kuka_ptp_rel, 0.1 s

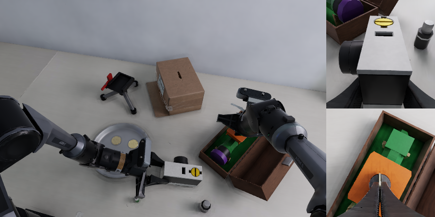R joints 10 101 -68 -13 39 29, 403 -209 123, 43 -2 -90, -6 -100 0, 1. L joints -34 113 -32 54 -52 -15, 234 -10 50, 18 -85 -49, -98 -21 0, 42. Camera 1 -67 688, 58 15 -80, 25 -97 0

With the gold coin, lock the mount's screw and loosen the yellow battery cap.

R: PTP_REL {A1 1.08, A2 0.66, A3 -0.88, A4 -2.36, A5 1.65, A6 6.20}
R: GRIP(0.0)
L: GRIP(0.0)
